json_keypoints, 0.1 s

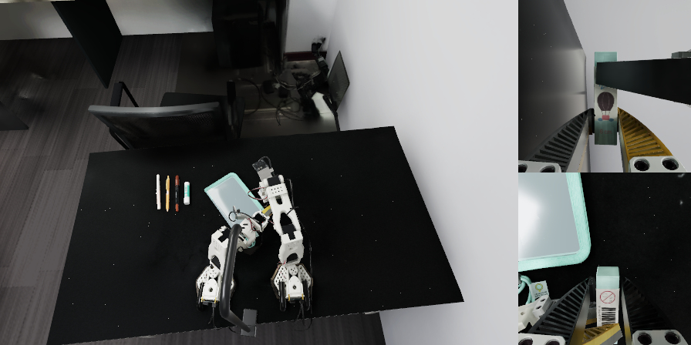R 228 -66 110, 17 4 -98, 47 -88 5, 15. L 194 -70 110, 72 -69 3, -9 -4 100, 14. Camera -181 -29 976, 50 0 -87, -3 -100 -2
{"right": {"points": [207.3, -70.6, 228.1, 219.5, -50.9, 109.1, 235.9, -81.7, 110.8]}, "left": {"points": [107.8, 12.9, 105.7, 192.8, -70.9, 126.6, 195.7, -69.6, 92.9]}}

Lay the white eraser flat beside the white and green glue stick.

{"right": {"points": [208.3, -69.5, 230.4, 215.2, -43.9, 110.8, 238.6, -87.2, 113.0]}, "left": {"points": [107.9, 13.0, 105.4, 193.4, -70.5, 120.4, 195.2, -69.8, 100.5]}}
